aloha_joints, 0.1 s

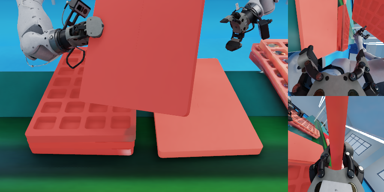R joints -57 -44 44 -80 -92 -12 -65, 421 -106 303, 19 92 35, 61 -39 69, 31. L joints 157 -36 -116 -109 -27 -37 -32, 209 323 170, 59 -71 -38, 5 -44 90, 119. Camera 1075 10 602, -76 0 -64, 0 100 0
[2.733, -0.622, -2.023, -1.900, -0.465, -0.648, -0.550, 0.99, -0.988, -0.762, 0.762, -1.398, -1.607, -0.217, -1.133, 0.26]

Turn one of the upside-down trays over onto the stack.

[2.754, -0.753, -1.987, -1.913, -0.404, -0.648, -0.544, 1.00, -1.019, -0.752, 0.788, -1.439, -1.475, -0.300, -1.092, 0.00]
